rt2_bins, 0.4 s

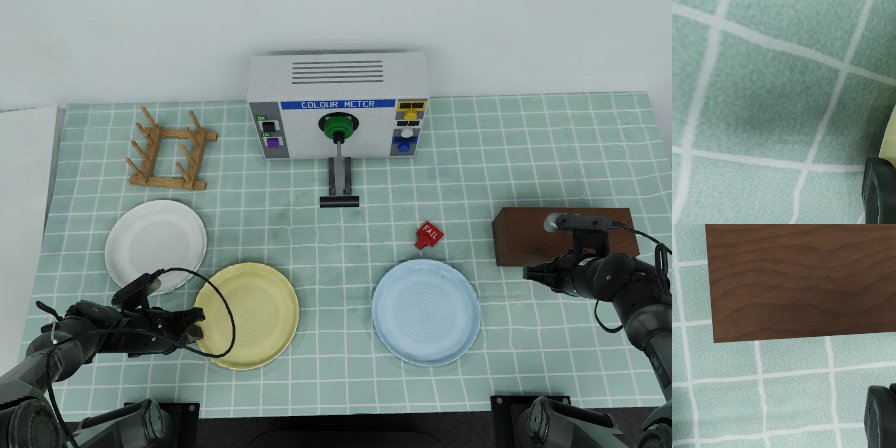R 236 -344 76, 34 -2 -94, -9 -100 -1, 0. L 152 252 21, 14 -38 -92, 33 -85 40, 2. Camera 3 -5 858, 38 2 -92, 0 -100 -2

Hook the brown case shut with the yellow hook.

0 130 138 136 121 125 145 153 131 128 147 129 126 128 255
